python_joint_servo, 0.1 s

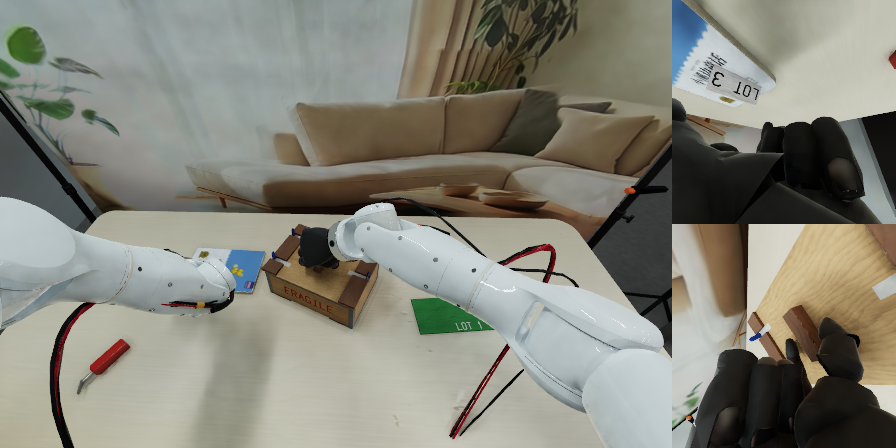R joints -32 -72 18 -65 -95 -35 -3, 568 29 118, 23 -11 -97, -44 -90 0, 41, tips -13 -127 197, -11 -177 194, -20 -127 109, -5 -129 101, 11 -125 93. L joints 3 -66 60 -71 -113 34 69, 549 384 69, 55 -1 -83, 4 100 2, 85, tips -56 81 191, -50 179 194, -33 122 110, -15 126 104, -3 128 97. Camera 82 -11 704, 72 1 -70, 0 -100 -1
right.servo_j([-0.567, -1.250, 0.308, -1.141, -1.661, -0.618, -0.052])
right.gripper.move(0.041)
right.move_thumb(-0.013, -0.127, 0.197)
right.move_index(-0.011, -0.177, 0.194)
right.move_middle(-0.020, -0.127, 0.109)
right.move_ring(-0.005, -0.129, 0.101)
right.move_little(0.011, -0.125, 0.093)
left.servo_j([0.061, -1.150, 1.051, -1.233, -1.967, 0.598, 1.206])
left.gripper.move(0.085)
left.move_thumb(-0.056, 0.081, 0.191)
left.move_index(-0.050, 0.179, 0.194)
left.move_middle(-0.033, 0.122, 0.110)
left.move_ring(-0.015, 0.126, 0.104)
left.move_little(-0.003, 0.128, 0.097)

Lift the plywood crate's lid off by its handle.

right.servo_j([-0.570, -1.258, 0.298, -1.119, -1.672, -0.609, -0.070])
right.move_little(0.011, -0.125, 0.092)
left.gripper.move(0.087)
